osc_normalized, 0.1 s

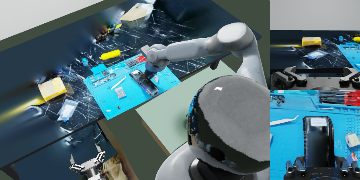R 618 -259 24, 27 1 -96, 3 -100 0, 67. L 418 207 113, 95 -14 -28, -14 -99 2, 103. Camera -57 269 1128, 48 -33 -81, -56 -83 0

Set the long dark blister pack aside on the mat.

[0.005, 0.006, 0.024, 0.001, -0.004, 0.002, -0.04, 0.000, 0.000, 0.000, 0.000, 0.000, 0.000, -1.00]
